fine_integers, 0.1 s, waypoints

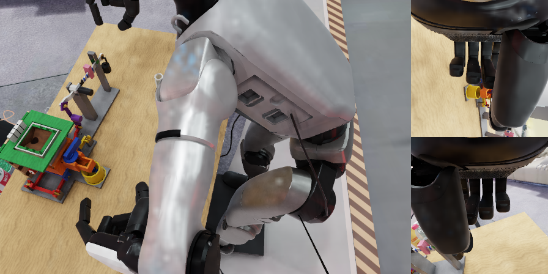R 296 -229 342, 9 47 -88, 99 -11 4, 44, tips 6 85 207, -10 179 199, -14 79 131, -32 79 122, -51 87 115. L 146 202 322, 36 -93 11, -91 -32 26, 98, tips -44 -58 179, -69 -216 175, -50 -79 119, -66 -78 108, -83 -83 96. Camera -54 359 879, 8 -48 -87, -99 -17 0
29578,-22855,34163,-20646,-18637,-5700,4404,581,8484,20711,-1006,17873,19915,-1434,7868,13108,-3172,7939,12183,-5146,8710,11522,14630,20173,32208,14391,-7295,13450,9803,-4440,-5828,17853,-6865,-21614,17455,-4974,-7923,11917,-6557,-7847,10801,-8328,-8327,9578

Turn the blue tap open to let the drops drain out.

29573,-22855,34153,-20557,-18616,-5709,5129,574,8532,20727,-1005,17789,19921,-1430,7864,13095,-3169,7937,12173,-5145,8710,11519,14089,20730,31667,14713,-7180,13253,10422,-4519,-5971,17967,-6873,-21568,17478,-4967,-7920,11903,-6555,-7846,10798,-8326,-8327,9576
